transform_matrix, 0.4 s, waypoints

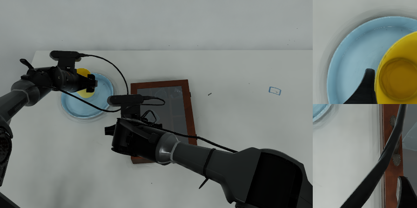R 278 87 107, 48 4 -88, 7 -100 0, 20. L 440 281 84, 52 -3 -86, -6 -100 0, 71. Camera -3 -5 740, 49 5 -87, 3 -100 -4
right matrix: 0.876 0.072 0.476 0.278 0.062 -0.997 0.037 0.087 0.478 -0.003 -0.879 0.107; gripper: 0.020
left matrix: 0.855 -0.056 0.515 0.440 -0.046 -0.998 -0.032 0.281 0.516 0.004 -0.856 0.084; gripper: 0.071

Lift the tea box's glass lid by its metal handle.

right matrix: 0.869 0.075 0.489 0.276 0.071 -0.997 0.027 0.093 0.489 0.011 -0.872 0.103
left matrix: 0.859 -0.051 0.509 0.439 -0.042 -0.999 -0.029 0.283 0.510 0.004 -0.860 0.079; gripper: 0.066
